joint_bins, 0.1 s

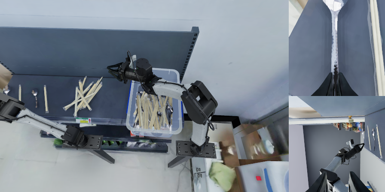R joints 49 108 71 35 -29 90, 306 160 271, 22 98 -3, -2 -2 -100, 26. L joints 78 138 111 -39 26 48, 185 835 31, 51 26 -82, 42 -91 -3, 7. Camera -176 -38 884, 49 3 -87, 7 -100 1

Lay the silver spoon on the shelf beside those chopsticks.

128 128 128 128 128 128 69 128 129 127 129 128 128 0
